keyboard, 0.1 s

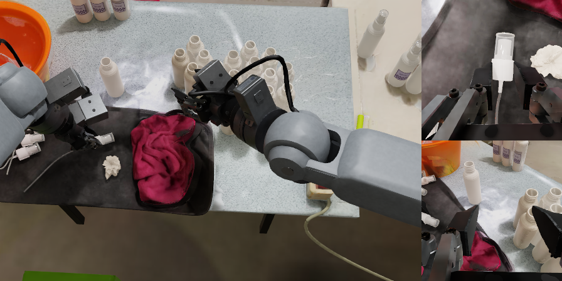R -45 856 478, -58 50 64, 74 0 67, 58. L -237 1008 423, 26 96 13, 48 -1 -87, 23. Camera 1041, 0 92 39, 100 0 0

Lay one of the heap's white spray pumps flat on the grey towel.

L> f3 s1 x23
